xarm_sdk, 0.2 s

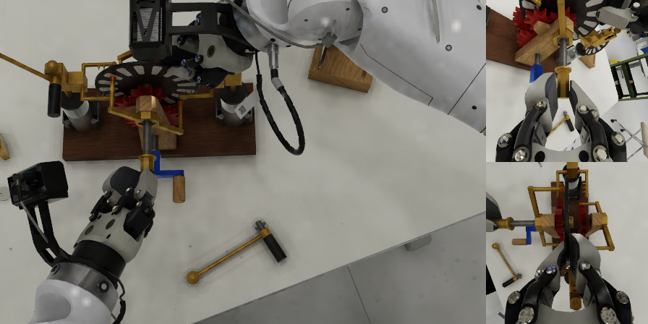R 569 21 192, 17 64 -75, 97 -25 1, 4. L 463 94 148, 75 -56 -35, -19 -69 70, 16. Camera 204 50 925, 30 -9 -95, -29 -96 0
right.set_servo_cartesian([569.4, 20.6, 191.9, 179.5, -41.7, 75.6])
right.set_gripper_position(27)
left.set_servo_cartesian([463.4, 93.8, 148.1, 116.5, -38.7, 36.0])
left.set_gripper_position(106)

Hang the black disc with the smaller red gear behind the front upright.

right.set_servo_cartesian([568.2, 21.1, 191.9, 179.5, -41.8, 75.5])
right.set_gripper_position(0)
left.set_servo_cartesian([463.4, 93.8, 148.0, 116.5, -38.7, 36.0])
left.set_gripper_position(0)
